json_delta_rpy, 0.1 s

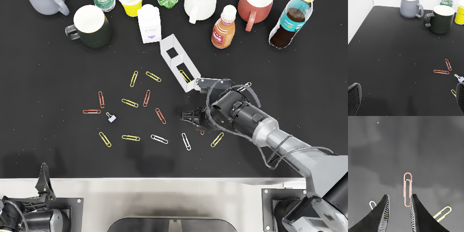R 244 -89 51, 12 16 -98, -4 -99 -16, 20. L 108 314 202, 86 6 -51, 9 -100 3, 99. Camera 54 -5 893, 24 -1 -97, -3 -100 0

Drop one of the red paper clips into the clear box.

{"right": {"grip": 0.21}}
